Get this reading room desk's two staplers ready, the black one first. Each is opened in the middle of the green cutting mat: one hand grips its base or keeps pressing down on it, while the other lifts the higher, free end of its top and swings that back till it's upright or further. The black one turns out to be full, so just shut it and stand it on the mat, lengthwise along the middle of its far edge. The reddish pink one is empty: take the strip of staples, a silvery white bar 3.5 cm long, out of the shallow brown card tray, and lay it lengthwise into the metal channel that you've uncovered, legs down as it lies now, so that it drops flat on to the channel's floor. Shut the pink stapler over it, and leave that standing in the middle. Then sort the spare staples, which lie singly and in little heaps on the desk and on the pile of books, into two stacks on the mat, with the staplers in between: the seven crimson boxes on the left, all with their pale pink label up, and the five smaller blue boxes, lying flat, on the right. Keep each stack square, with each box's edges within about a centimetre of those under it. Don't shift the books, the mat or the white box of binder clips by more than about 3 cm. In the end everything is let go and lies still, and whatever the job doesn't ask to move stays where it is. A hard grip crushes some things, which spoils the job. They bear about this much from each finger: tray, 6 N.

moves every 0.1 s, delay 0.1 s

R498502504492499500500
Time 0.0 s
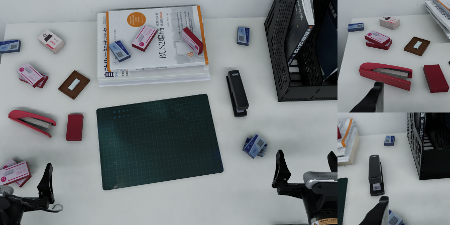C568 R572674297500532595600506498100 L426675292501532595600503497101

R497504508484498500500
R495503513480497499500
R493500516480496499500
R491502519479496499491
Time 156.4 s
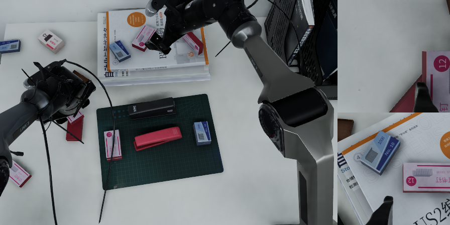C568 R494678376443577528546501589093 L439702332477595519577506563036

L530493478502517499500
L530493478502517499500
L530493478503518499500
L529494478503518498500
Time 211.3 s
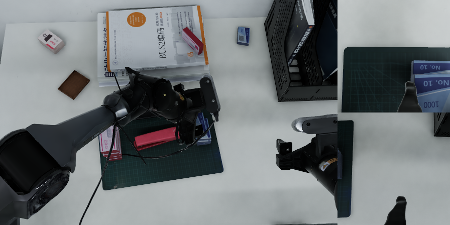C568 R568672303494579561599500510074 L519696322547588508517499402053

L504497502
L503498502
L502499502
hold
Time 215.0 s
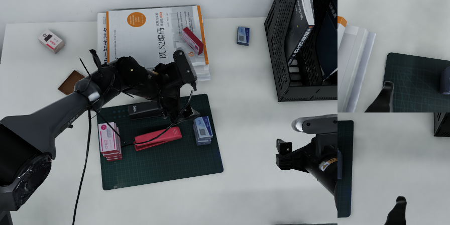C568 R568672303494579561599500510074 L513688336563575517531495405086

L490492536504488489506
L489493536504488490505
L488494536505489491500
L488494536505489492500
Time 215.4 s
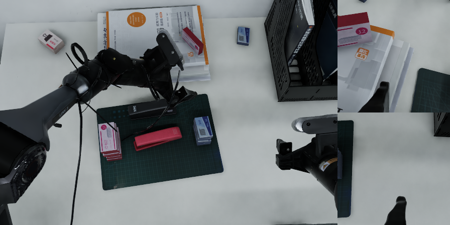C568 R568672303494579561599500510074 L510684348570565529543495410093

L489494533505489493500
L492495525504492495500
L494494522504493496500
L495494520504494496500
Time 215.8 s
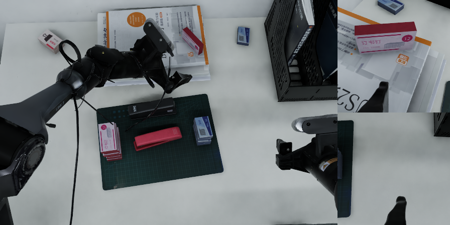C568 R568672303494579561599500510074 L506683357570559540552496415093

L495493519504494496500
L495494518504495497500
L496494515503496498500
L496495513503496498500
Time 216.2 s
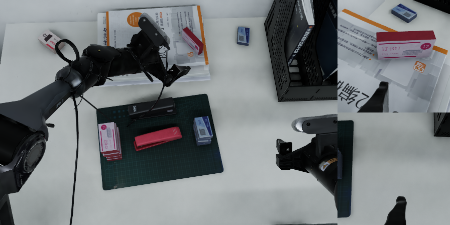C568 R568672303494579561599500510074 L505682362570555545556496417093

L496495512503496498500
L496495513503496498500
L496496512502497499500
L497497509
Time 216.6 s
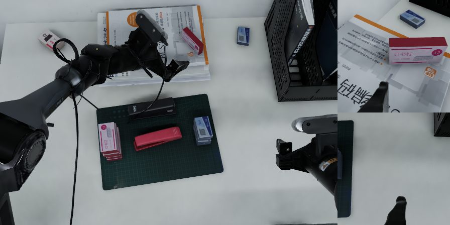C568 R568672303494579561599500510074 L504681365569553549559497419093

L498497506
L499498504
L499498504
L499498504
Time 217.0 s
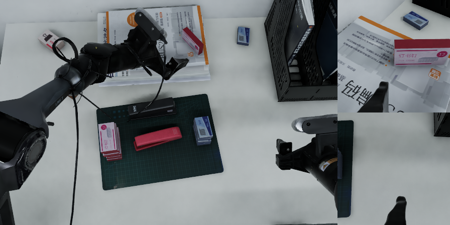C568 R568672303494579561599500510074 L504681366569553550560497420093

L499498503
L499499502
hold
hold
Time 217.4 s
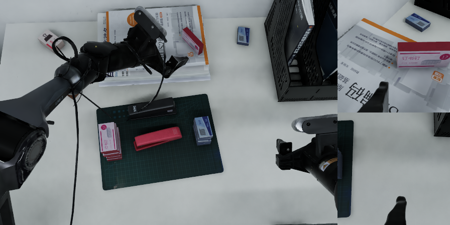C568 R568672303494579561599500510074 L503681367569552551560498420093

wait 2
L506505504
L513509509
L519514514500499500500
L523517515
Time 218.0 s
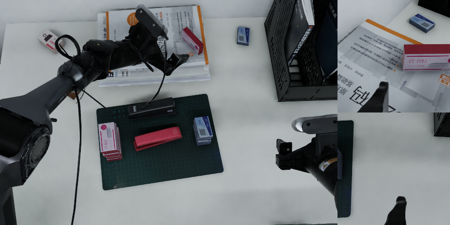C568 R568672303494579561599500510074 L504682370568552552561498421093

L525516512
L525514511
L521511509
L517508507
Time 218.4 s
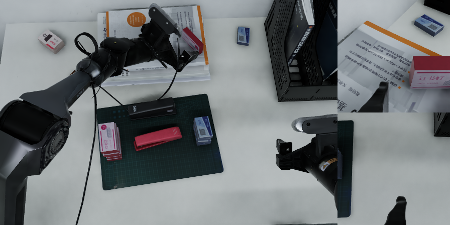C568 R568672303494579561599500510074 L512689376568552552562498421093

L511505502
L507501499
L505499498
L504499498
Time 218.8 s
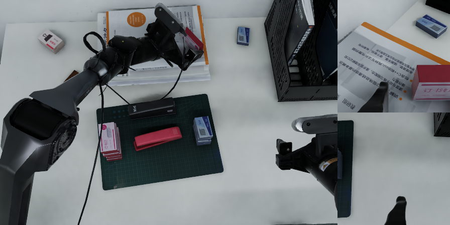C568 R568672303494579561599500510074 L514690377568552552562498421093

L504499497500500500494
L504500497500500500494
L503500497500500500489
L502500498500500500489
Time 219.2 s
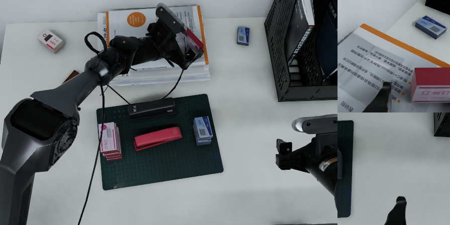C568 R568672303494579561599500510074 L514690377567552552562499421086

L500500499500500500489
L500500500499500499489
L500500499499500499489
L500500500500500500489
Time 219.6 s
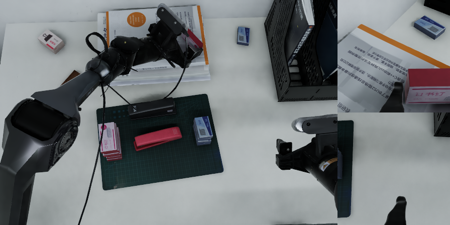C568 R568672303494579561599500510074 L515690377568552552562499421070

L499500500500500500489
L500500499500500500494
L500500500500500500494
L499489499499500499494
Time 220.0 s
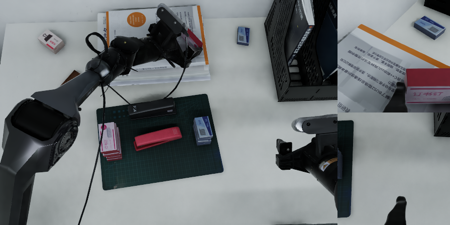C568 R568672303494579561599500510074 L515690377568552552562498421068

L499478498499500499505
L494474492492497497500
L490472487487494494500
L487478483483492492500
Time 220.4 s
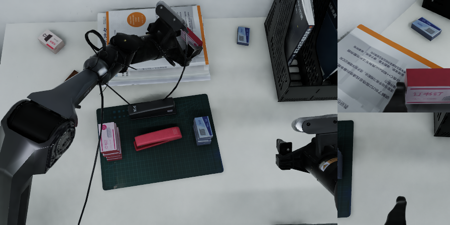C568 R568672303494579561599500510074 L514686375567554550563493423068

L484487481481491492500
L482494481480490492500
L482495482480490493500
L482495482480489493500
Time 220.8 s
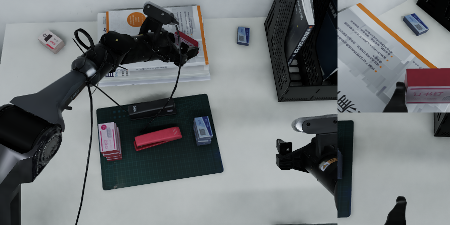C568 R568672303494579561599500510074 L510682368568558546570470435068

L482494481480489493500
L482495481480489493500
L482495481480489493500
L482496481480488494500
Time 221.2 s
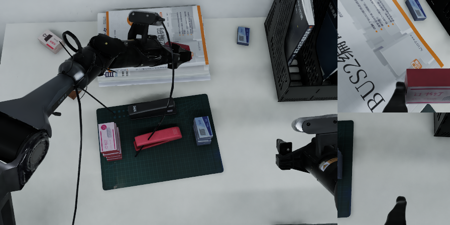C568 R568672303494579561599500510074 L505681361567562540574449456068

L483496481480488494500
L483496481481487495500
L482496481481487495500
L482497481481487495500
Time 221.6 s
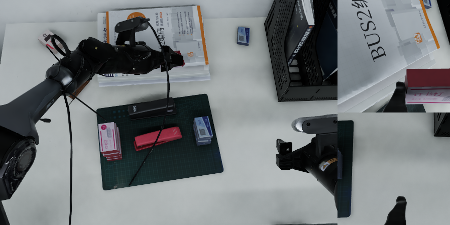C568 R568672303494579561599500510074 L500681354566566536574436481068

L482497481481487495500
L482498481481486496500
L482498481481486496500
L482499481481486497500
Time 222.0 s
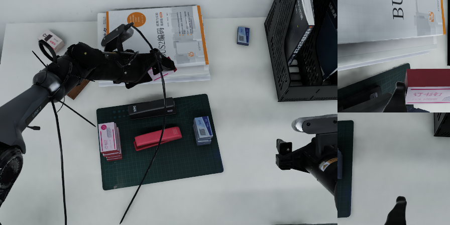C568 R568672303494579561599500510074 L495680347565569531571430508068

L482499481481486497500
L482500481481485497500
L482500481481485497500
L482501481482484498500
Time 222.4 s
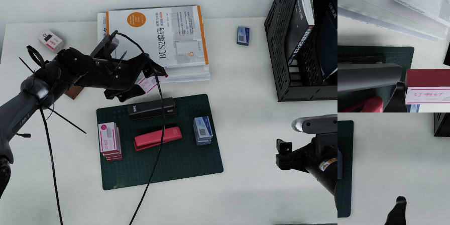C568 R568672303494579561599500510074 L491680342564572527565431532068

L482501481482485498500
L482501481482484499500
L481501481482484499500
L481501481482484499500
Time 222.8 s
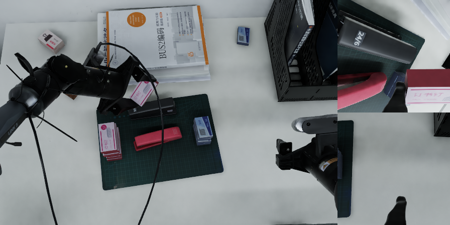C568 R568672303494579561599500510074 L485680334561576523553440560068

L482502481482484499500
L482502481482483500500
L482503481482483500500
L482503481483483500500
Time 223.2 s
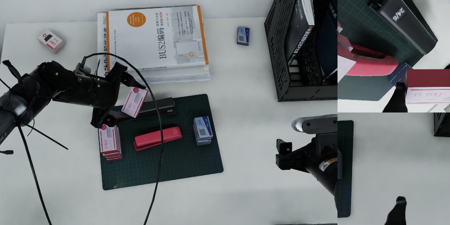C568 R568672303494579561599500510074 L480680328559579518538454580068

L482503481483483501500
L482503481483483501500
L482504481483482501500
L481505481483482502500
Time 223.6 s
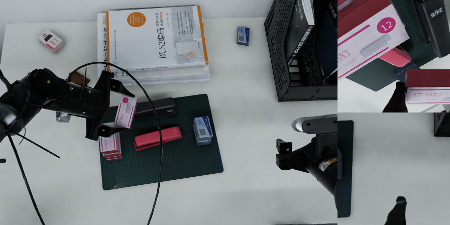C568 R568672303494579561599500510074 L476681321556582514520470593068

L482505482484482502500
L487503488489488502500
L488503489490489502500
L489503489491490502500
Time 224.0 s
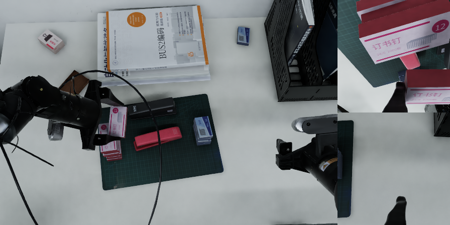C568 R568672303494579561599500510074 L472682317554584511504484599068

L488503489491490502500
L490503491492492502500
L491503492493493502500
L491503492494493502500
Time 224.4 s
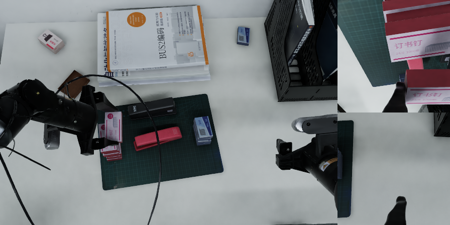C568 R568672303494579561599500510074 L470682314552585509495493600068

L490503492494493502500
L490503492494493502500
L493502494495496502500
L495502496497498502500
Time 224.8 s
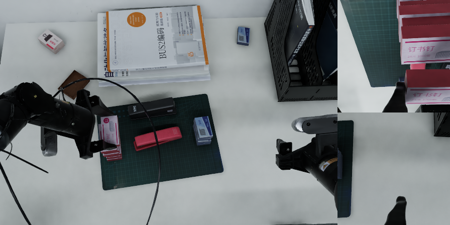C568 R568672303494579561599500510074 L469683312551586507487499599068

L496501498
L496501499
L496501499
L497500499
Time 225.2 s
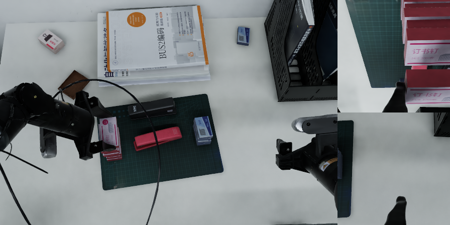C568 R568672303494579561599500510074 L468683311550586506486501599068

L497500499
L498500500
hold
hold
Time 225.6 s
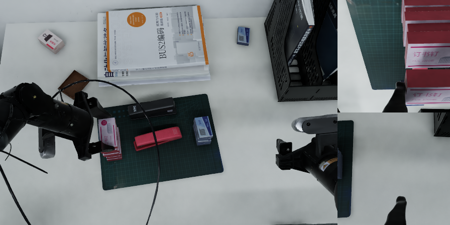C568 R568672303494579561599500510074 L467683311549587506486501599068

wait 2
L500505502500499500500
L500511505501498500500
L500514505
L501516504
L501512503
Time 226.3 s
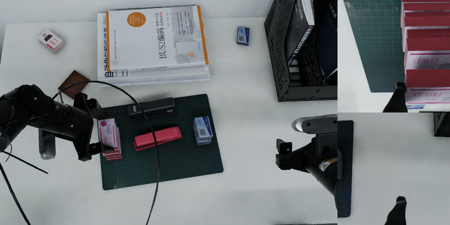C568 R568672303494579561599500510074 L467685311549587507485500599068

L502509502
L502507502
L502507501
L502506501
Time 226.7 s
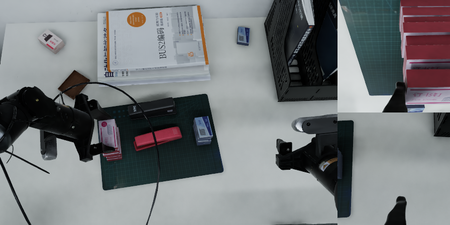C568 R568672303494579561599500510074 L467687312549587507485500599068

L502505501
L502505501
L501505501
L501504501499500499527
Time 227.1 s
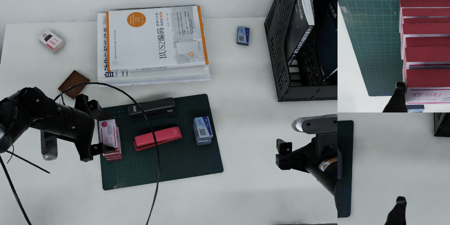C568 R568672303494579561599500510074 L467688312549587507485500599068

L501502501499500499527
L500501500500500500516
hold
hold
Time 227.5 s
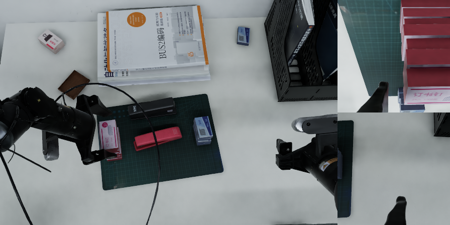C568 R568672303494579561599500510074 L467689312550587507485501599094

hold
hold
L494490499
L489480498
L482474497504505502500
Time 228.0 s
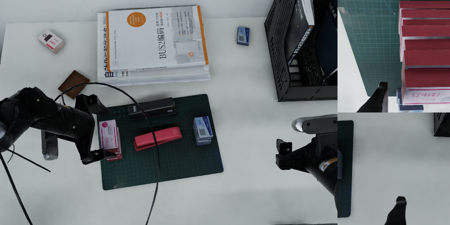C568 R568672303494579561599500510074 L466687312549587507484501599094

L479471495509510503500
L479478495513514505496
L482485495516518507500
L484491495516519508495
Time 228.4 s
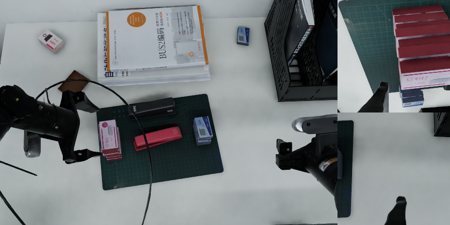C568 R568672303494579561599500510074 L460681311548587511493491599092

L484494493516519509500
L483496493516519509500
L483496494516519509500
L483496495517519510495
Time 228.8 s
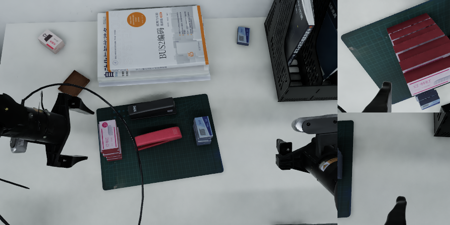C568 R568672303494579561599500510074 L455679308543589517518474595089

L483495496517519510495
L483495496517518511495
L484495496516518511500
L484495497516518512500
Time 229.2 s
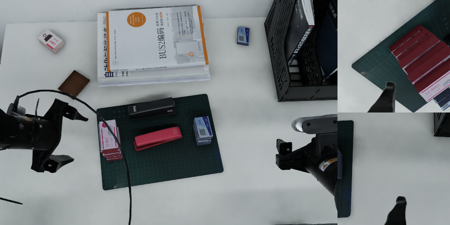C568 R568672303494579561599500510074 L450678306537590524540461583082

L483495497516518512500
L483495497516518513494
L483495497515518513494
L483495497515518514495
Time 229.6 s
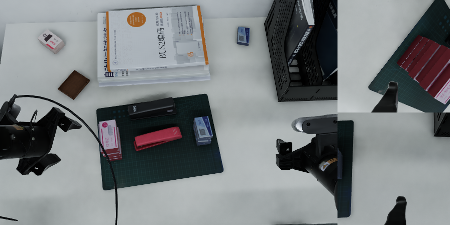C568 R568672303494579561599500510074 L446677304533590530557456569078

L483495497515518514500
L482495497515518515500
L482494497515518515500
L483494497514517516500
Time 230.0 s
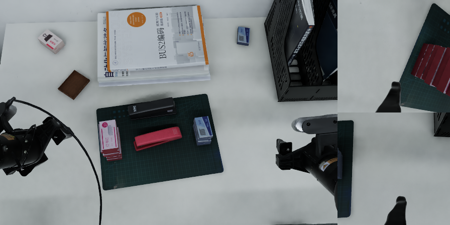C568 R568672303494579561599500510074 L440676302526589538578457546075

L483494497514517516500
L483494497514517517500
L482494497514517517500
L483494497513516518500
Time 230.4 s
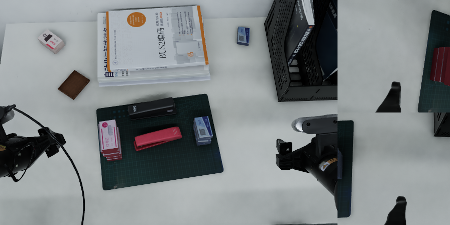C568 R568672303494579561599500510074 L436675301519587546591467525075

L483494497512516518500
L487495499509510513500
L488495499508509512500
L489495499508508511500
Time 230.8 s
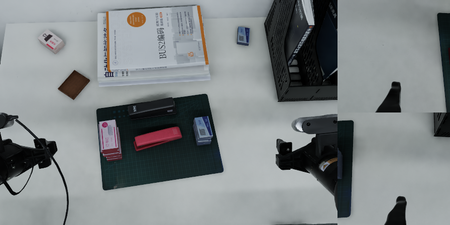C568 R568672303494579561599500510074 L432674299513584552597479509075

L489495499508509512500
L492496500506507509500
L492495500506506509500
L491495499506507510500
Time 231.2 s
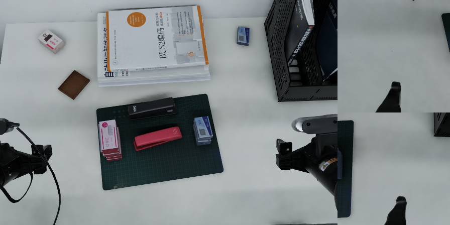C568 R568672303494579561599500510074 L429673298510582556599488500075

L489495499507508512500
L491495500506506510500
L494496501504503506500
L496497501503501503500
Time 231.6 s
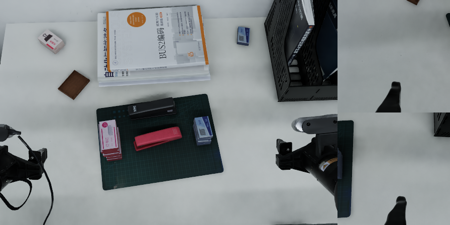C568 R568672303494579561599500510074 L427672298507580559600497492075

L498497501
L498496502
L499496502
L499497502
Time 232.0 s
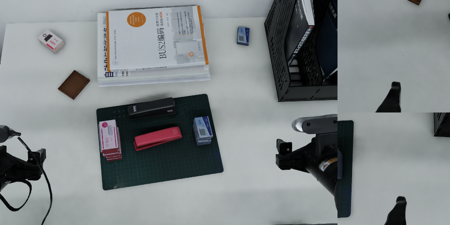C568 R568672303494579561599500510074 L427672298506580560600499492075

L499497501
hold
hold
hold
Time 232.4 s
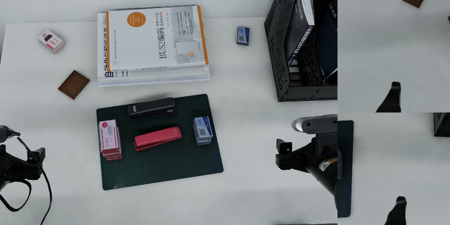C568 R568672303494579561599500510074 L427672298505579561600499492075

hold
R496504509495501500500
R492507517491502501500
R489509527489504500500
R488509532490505499500
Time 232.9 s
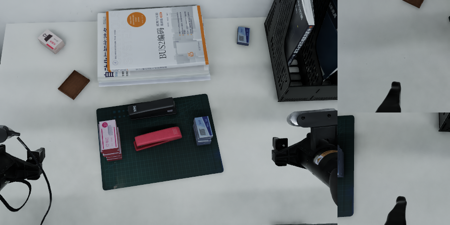C568 R565675306494584554600502508074 L426672298505579561600500492075

R487510535492507499500
R486510535494508498500
R486510536496510498500
R486510536498510498500
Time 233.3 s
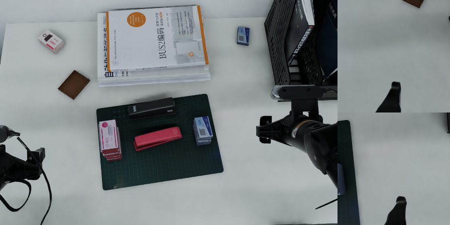C568 R561679315499589546600501501074 L426672298505579561600500492075

R486510536500511498500
R486510536501511498500
R486510536503511499500
R486510536504511499500
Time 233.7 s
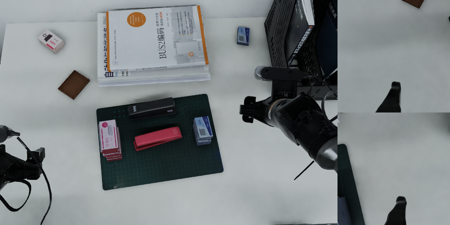C568 R556684327507590543599498487074 L426672298505579561600500492075

R486510536505511500500
R486510537506511500500
R490508538505507500500
R494507540503504500500
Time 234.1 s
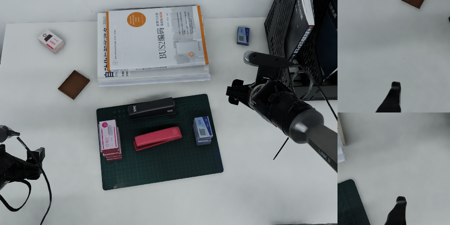C568 R552688337512588546597499476074 L426672298505579561600500492075

R497505540
R500504540
R501505540
R500505539
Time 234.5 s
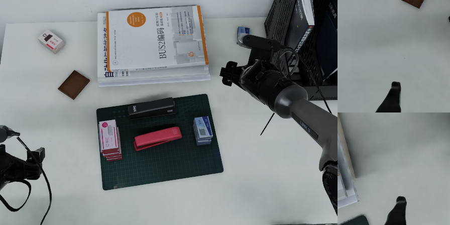C568 R550690352513587547596500473074 L426672298505579561600500492075

R500506539
R501506538
R502506537500500499500
R502506536
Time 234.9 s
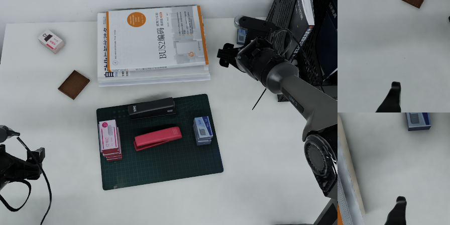C568 R549692365512587549597501474074 L426672298505579561600500492075

R503506536
R503506533
R503505523
R502504518
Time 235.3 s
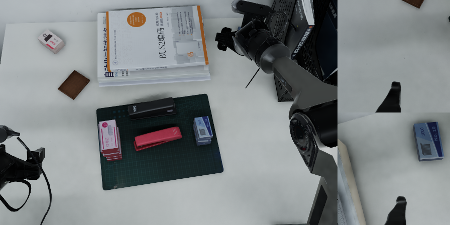C568 R549694377512586549597501474074 L426672298505579561600500492075

R502504516
R502503515
R503503513
R502503510
